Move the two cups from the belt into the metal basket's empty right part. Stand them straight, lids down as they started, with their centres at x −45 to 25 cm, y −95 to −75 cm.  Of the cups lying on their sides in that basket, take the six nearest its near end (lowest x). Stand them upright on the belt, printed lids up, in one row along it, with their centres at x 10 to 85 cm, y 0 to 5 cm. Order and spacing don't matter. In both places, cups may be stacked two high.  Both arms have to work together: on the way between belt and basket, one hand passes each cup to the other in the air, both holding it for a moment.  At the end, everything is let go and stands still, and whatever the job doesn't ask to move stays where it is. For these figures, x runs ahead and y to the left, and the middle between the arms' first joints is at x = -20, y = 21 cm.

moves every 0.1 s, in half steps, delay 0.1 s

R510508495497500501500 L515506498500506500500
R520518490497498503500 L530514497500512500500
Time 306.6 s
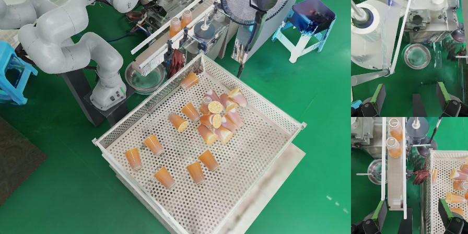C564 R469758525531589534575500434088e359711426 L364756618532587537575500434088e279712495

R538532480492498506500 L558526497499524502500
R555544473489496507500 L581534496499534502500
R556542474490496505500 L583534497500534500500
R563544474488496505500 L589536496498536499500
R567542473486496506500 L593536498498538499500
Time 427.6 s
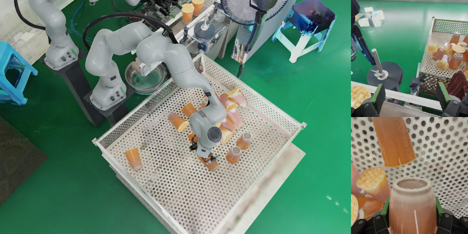C564 R522863387488596525411500455069e469732448 L499807580581536454452498412088e363709575

R460432601514500515490 L463506451497516501500
R457430610516500516490 L461506444497518501500
R461436592512500514490 L460510454497516503500
R459434596512498514490 L461510452497516503500
R458432600514498515490 L461510450497516503500
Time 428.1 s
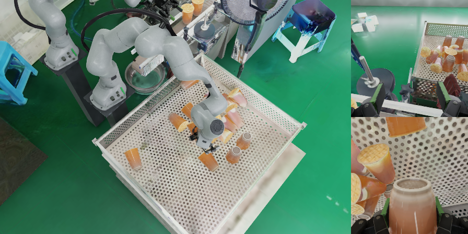C564 R521858401483593533411500454069e468727452 L499806574580532449447498415088e363709575

R457428610516498516490 L460508446497518503500
R459434592512500514490 L460510454499516504500
R458432594512500514490 L459510451499518504500
R457432598512498514490 L459510450499518504500
R454428607514498517490 L459510443497520503500
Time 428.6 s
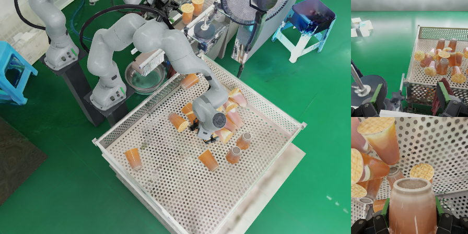C564 R520853415479589540412501453069e466722456 L498804567577529443441498419088e363709575

R457436589510498516490 L458512453498516506500
R456434593510498516490 L459514451498518506500
R455432597512498514490 L459514450499518504500
R453428605514498517490 L459512443497520503500
R454434588512498514490 L461514452499518504500
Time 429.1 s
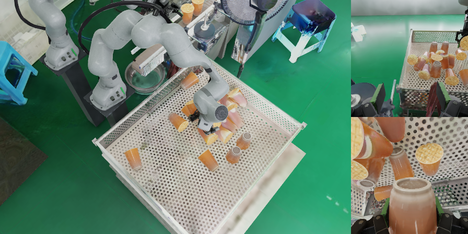C564 R519848430474584547413500451069e464718459 L497803559574525438436499423088e364709574

R455434591512498514490 L461516452498518506500
R454432593512498514490 L461516450499518504500
R453430603514498517490 L461516444499520504500
R458436587510498514490 L463518451498518506500
R459434592510498514490 L463520451498518506500
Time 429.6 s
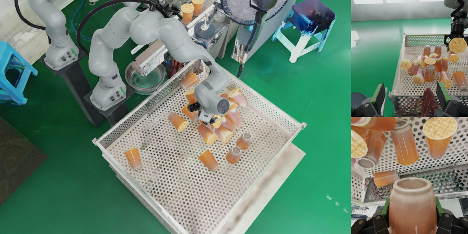C564 R517843444469579553414500449069e462715462 L496801552570522432431499428088e364708574

R457432596512498514490 L464520449499518504500
R456428606514498515490 L464520442499520504500
R459436590513500512490 L466524449500518506500
R461434592513500512490 L466524447498518506500
R461432597515502513490 L466524447499520504500
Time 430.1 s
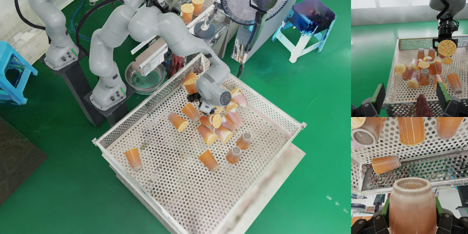C564 R516838457463574557416499446069e460713465 L495799545567520428427500432088e364708573

R460428609517502514490 L465524443499522504500
R463436591513502512490 L467528452499518504500
R462434595513502512490 L471530451498516506500
R461432597514502515490 L476532449498516506500
R460428607516502516490 L477532445498518506500
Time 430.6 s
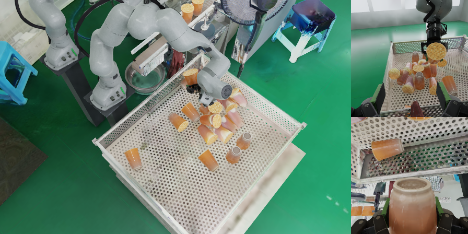C564 R514833472459567562416500445069e458711467 L494798538563517424423502437088e365709572

R462434589513502512490 L479532454498516506500
R461434591513502512490 L487534456498514506500
R460432594512502514490 L495536456500512506500
R457426604516500516490 L500538452500512506500
R460434586512500514490 L500538460500510506500
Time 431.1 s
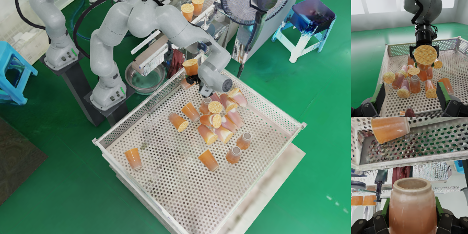C564 R513828486456559567417501444069e457710470 L495798531559515421420502440088e366709572

R459436584510500514490 L503540463500508506500
R460438575510502514490 L504540468502506507500
R461438572510502514490 L505540470502506507500
R461440565509502511490 L505540472501504509500
R461442557507500511490 L504538474501504509500
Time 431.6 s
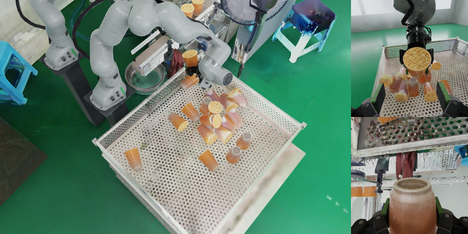C564 R512824498453553570418502443069e457710472 L497799526558515420419502442088e369711571

R463446545505502510490 L500538481501504509500
R463448539505502510490 L499536483500504508500
R464450535505502510490 L498536485500504508500
R464450535505502510490 L498536485500504508500
R463450537503502511490 L498536485501504509500
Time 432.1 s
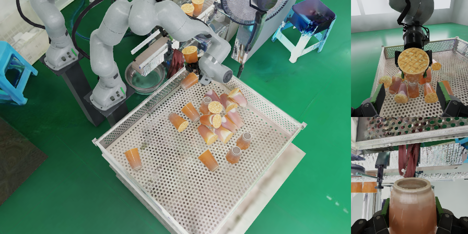C564 R512822503452551571418503443069e457709473 L498799524558515420419502442088e370712571

R463450537503502511490 L497536482501502509500
R463450537503500511490 L497536482501502509500
R465452531503500509490 L495534484501502509500
R465454525501502509490 L493534487500502508500
R467456519501502509490 L494532492500502508500
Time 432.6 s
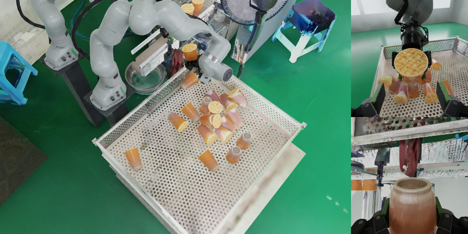C564 R511821506451549572418502442069e456709473 L499800523557516420418503442088e371713570

R467456517501502509490 L494532492500502508500
R467456517501502509490 L494532492500502508500
R467456517501502509490 L494532492500502508500
R467456517501502509490 L492532491500502508500
R467458517500502508490 L492534491500502508500
R472462514500502506490 L492530493500502508500
R480470510 L494526494500502506500
R485476508 L495522496500502506500
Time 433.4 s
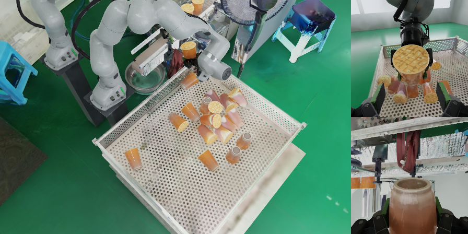C564 R509818507450547572418500443069e455708473 L499801522557516420418502442088e371713570

R488482505 L495520496500502506500
R491484503 L495520496500502506500
R492484504 L493520496500502506500
R492484504 L493520496500502506500
R492484504 L493522496500502506500
R492484504 L493520496500502506500
R492484504 L493520496500502506500
R492484504 L493520496500502506500
R492486504 L493520496500502506500
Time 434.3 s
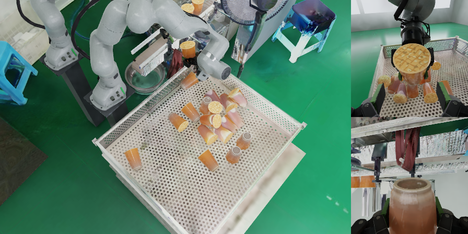C564 R508817508450547573418500443069e454707473 L499801523557516420418502442088e371714571

R495488503 L493522496500502506500
R496494501 L493520496500502506500
L494516498
L496512499
R501504496 L496508501
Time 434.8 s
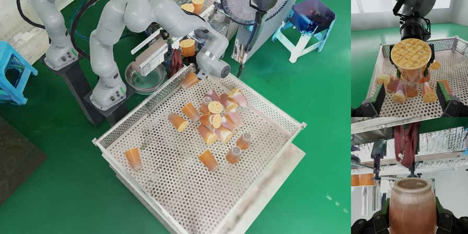C564 R507815508450547573418500443069e453705473 L499803522557516419418501442088e372714571

R501504496 L496508501
R503504497 L496508501
R503504499 L496508501
R503504499 L496508501
R503504499 L496508501
R503504499 L496506499
R503504499 L496502499
hold
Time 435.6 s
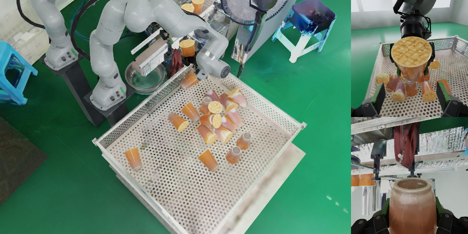C564 R507815508450547573417500444069e452705473 L498804522557517419418499442088e372714570

hold
hold
hold
L507500492
L514500481
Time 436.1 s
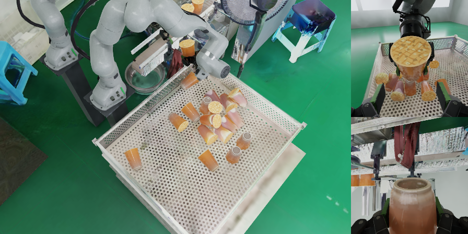C564 R507815508450547573417500443069e452705473 L498804522556517419418499443088e373715570

L527502460
L540506446
L547504437
L550504440
L540502458
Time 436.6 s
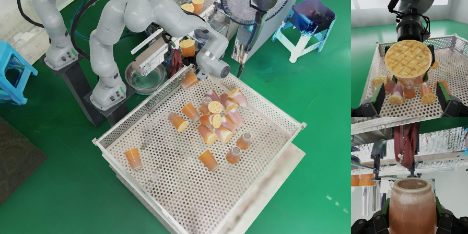C564 R507815508450547573417500444069e453705473 L503804513554519418417500444088e375716567

L537498468496496501500
L533496475494496500500
L530494478494496498500
L526494479494496498500
L523494480496496499500
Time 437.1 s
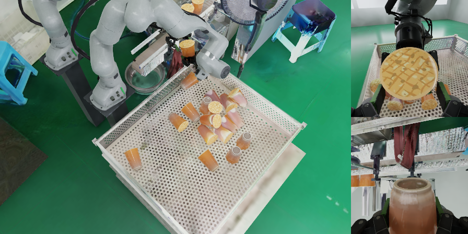C564 R507816508450547573418499443069e453706473 L507804507554519418417500445088e379719564

L521494481496496499500
L520494483496496499500
L520494483496496499500
L520496483496494499500
L517498486496494501500
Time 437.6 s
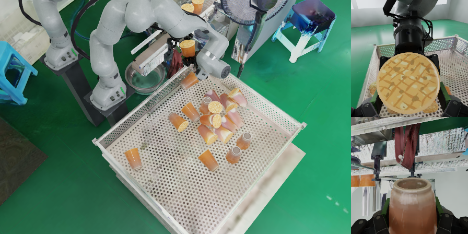C564 R507816508450547573418499443069e453706473 L509804504554520418417500445088e380720563

L513498492494494500500
L512496495494496500500
L511496499494496498500
L509496499494496498500
L509496499494496498500
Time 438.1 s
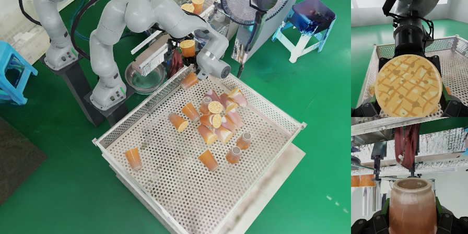C564 R507816508450547573418499443069e453706473 L510804503554520418417500445088e380721563

L507496498494496498500
L507496498494496498500
L507496498494496498500
L507496498494496498500
L507496498494496498500
L506494500494496498500
L506496502
L505496504
L503496505
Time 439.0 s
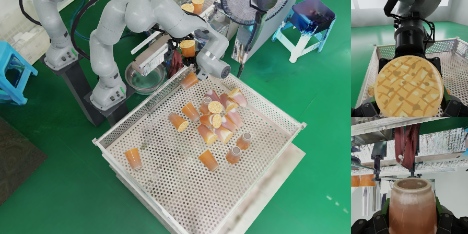C564 R507816508450547573418500443069e453706473 L511804503555518418417498444088e381721563

L503496505
L501496503
L501496503
L501498503
L501498503
L501498503
L501498503
L501498503
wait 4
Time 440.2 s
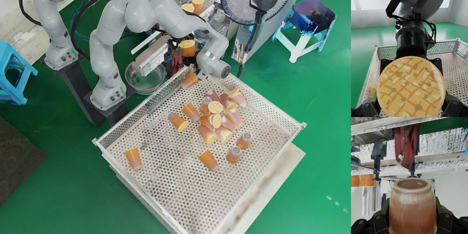C564 R507816508450547573418500443069e453706473 L511803503556517419418498443088e381722563

hold
hold
L497500501502500501460
L497500501500500500460
L498500499500500500460
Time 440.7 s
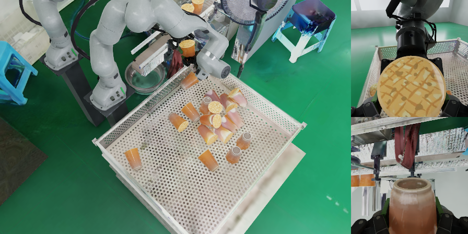C564 R508816508450547573418500443069e453706473 L511803503556517419418499443079e381722564

L497500501500500500460
L497500501500500500460
L497500501500500500460
hold
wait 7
R498498499500500500519
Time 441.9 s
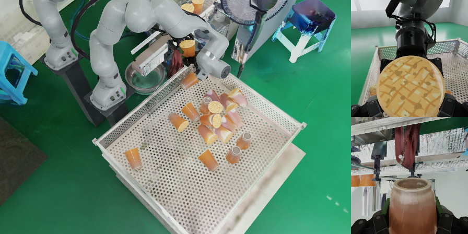C564 R507816508450547573418500443069e453706474 L511803503556517419418499443079e381722564

R498498499500500500519
R498498499500500500519
R501500498498500499514
R506506495 L503488497
R508506496 L506484495
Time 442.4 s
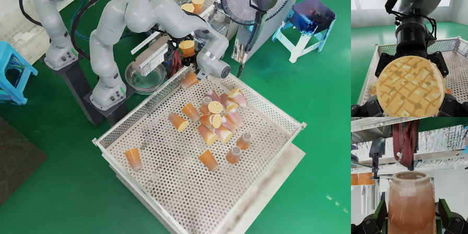C564 R506815509449545573418499443088e453706474 L510805504556518419418499443079e381722564

R508506496 L506482495
R508506496 L506482495
R508506496 L506482495
R508506496 L506482495
R508506496 L506482495
R508506496 L506484495
R513496485 L496478505
R519486472 L486474517
R533482449497500497500 L473468538499500502490
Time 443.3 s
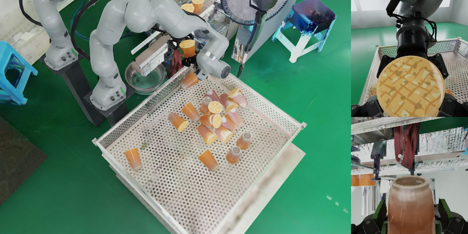C564 R508815507450547573418500443088e453706473 L511803504556517419418500443079e380721564

R541480429497500497500 L464460556501498503490
R538482432 L457464556
R538496424496498499500 L456470560504496508490
R541514423492498500500 L456478560503494509490
R545528418490496499500 L460484561505492512490
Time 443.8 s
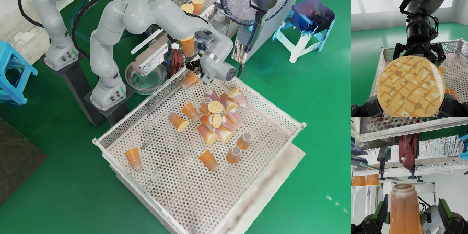C564 R515812495454553571417501445088e454706470 L509798514559517421420501440079e376717567

R534530439494496500500 L465490546503494511490
R534536437494496500500 L472494550502490513490
R534540431492494498500 L476498555504488514490
R540544420491494495500 L478500564504484514490
R536540432493494496500 L481500555504486514490
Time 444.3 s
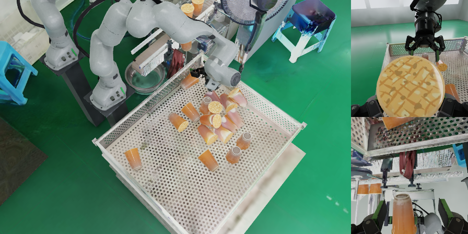C564 R521815482456559567417500445088e457710468 L506797524563521425423500436079e372712568

R537542428491496495500 L480498559504486514490
R538546424490494493500 L481498561506486514490
R543550417488494492500 L483498568506484514490
R536544432492494493500 L482498557505486512490
R535546429491496495500 L482498557505486512490
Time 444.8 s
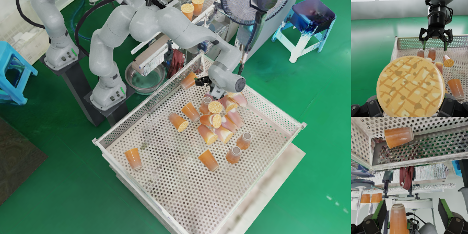C564 R528820469459567562417500445088e461714465 L506798535568526431429499430079e369710568

R535550423489496495500 L481498561504484514490
R536554413488494492500 L481498567506482514490
R529548427492494493500 L482496557505484512490
R530550425490494493500 L482494557505484512490
R529552421490494493500 L483496562505484512490
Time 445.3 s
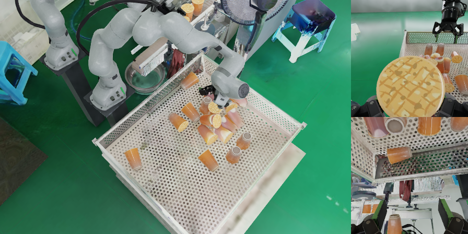C564 R533825456463573557417501444088e464719462 L505798545572530438435498424079e366708568

R531556413486494491500 L483496568504484514490
R525548428489496495500 L484496558503486511490
R523550426489496495500 L481496559505486512490
R523552421489494495500 L481496561505484512490
R526556412488494492500 L481496567506482514490
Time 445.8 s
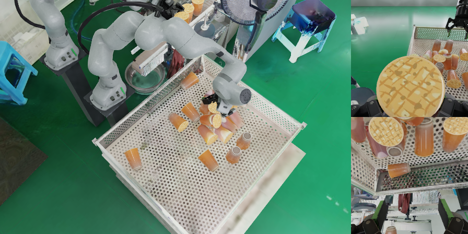C564 R538831443467580550417501444088e467723459 L505799556576535445442498419079e365706568

R521550425489494495500 L482494557505486512490
R520552422489496495500 L481494559505486512490
R519556420487494494500 L481496561505484512490
R520558410486494491500 L480498569505484512490
R514552427489494495500 L482496557505486512490
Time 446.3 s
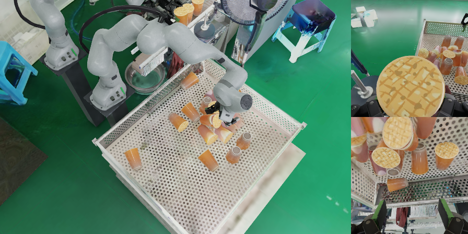C564 R542836428472586542417501444088e469727456 L504799567579540454450498413079e363705568

R511554424489496495500 L483494560505486512490
R511556419487496494500 L484494564505486512490
R510560409486494491500 L484494571507484513490
R505554424489494495500 L486492558505488510490
R503556423489494495500 L487494561505488510490
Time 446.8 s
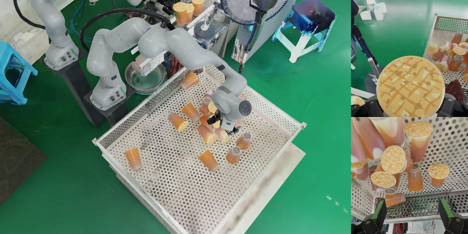C564 R545842414478591534417501444088e470731454 L502800577581544462458498409079e362705568

R504558420487496494500 L488494563505486512490
R507562410483496493500 L491496570507486513490
R502556425487496494500 L492494560507488511490
R499558424487494494500 L494502553505490510490
R495560421487494494500 L494510546505490510490
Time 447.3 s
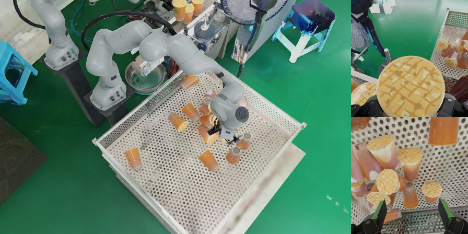C564 R546848400484595525417501444088e471734451 L501801587582548469465499406079e362705569

R495562410485494493500 L494520546505490510490
R494556427489496495500 L498520539504492508490
R490558426489496495500 L501534532502494507490
R489560421487496494500 L503550524502496507490
R489564415486496491500 L506562521503496505490
